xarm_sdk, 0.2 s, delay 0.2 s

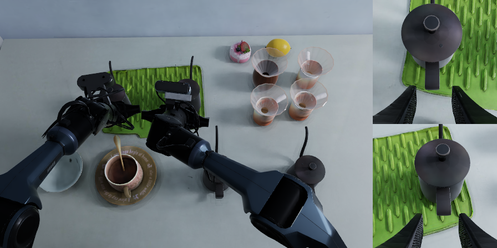R 401 75 118, 64 -7 -77, -11 -99 0, 35. L 392 253 119, 48 10 -87, 20 -98 0, 36. Camera -1 6 862, 44 6 -90, 5 -100 -4
right.set_servo_cartesian([400.8, 75.0, 118.3, -179.8, -39.9, -6.4])
right.set_gripper_position(297)
left.set_servo_cartesian([392.1, 253.4, 119.4, 180.0, -29.2, 11.8])
left.set_gripper_position(310)

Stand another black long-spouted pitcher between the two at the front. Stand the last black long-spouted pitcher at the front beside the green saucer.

right.set_servo_cartesian([410.9, 69.9, 88.3, -180.2, -35.3, -6.1])
right.set_gripper_position(305)
left.set_servo_cartesian([400.3, 256.5, 91.2, 180.1, -25.0, 11.7])
left.set_gripper_position(307)
